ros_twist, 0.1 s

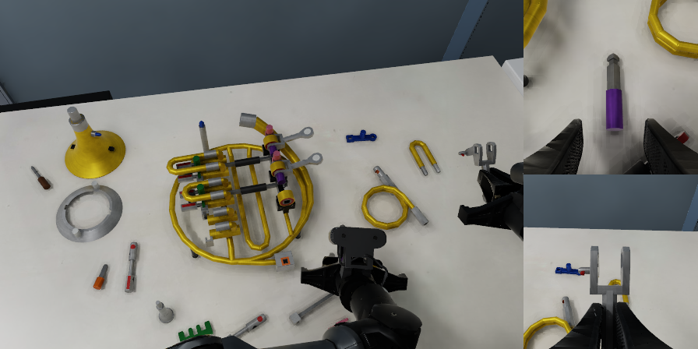R 279 -357 202, 91 -2 -40, -2 -100 1, 10. L 251 -156 34, 67 -16 -72, -24 -97 0, 44. Camera -5 37 736, 54 -9 -83, -17 -99 0

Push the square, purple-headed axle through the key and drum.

right_twist: {linear: {x: 0.000, y: 0.000, z: 0.000}, angular: {x: -0.01, y: 0.03, z: -0.02}}
right_gripper: {position: 0.000}
left_twist: {linear: {x: 0.001, y: -0.004, z: -0.025}, angular: {x: 0.00, y: 0.00, z: 0.00}}
left_gripper: {position: 0.044}
